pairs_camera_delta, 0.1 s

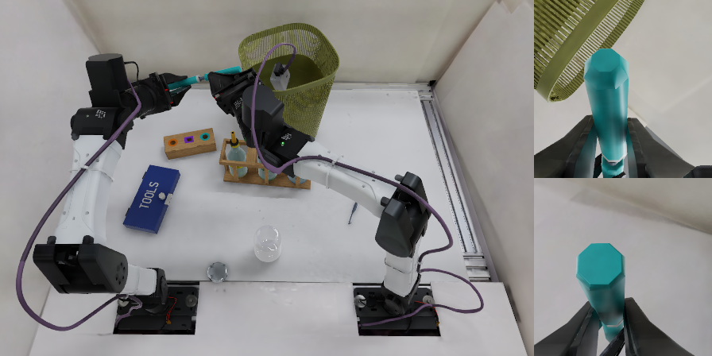R -111 -222 757, -34 -84 41, 34 30 89, 15. L -194 -214 782, 35 -47 81, -28 -88 -40, 15. Camera 940, -1 -50 -87

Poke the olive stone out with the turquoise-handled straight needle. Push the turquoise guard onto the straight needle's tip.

R: position x=-22 y=+12 z=+6 rotation rx=-0.5 ry=-1.0 rz=-2.5 grip=-15 | L: position x=+0 y=+2 z=+0 rotation rx=-0.1 ry=+0.1 rz=-0.6 grip=-15
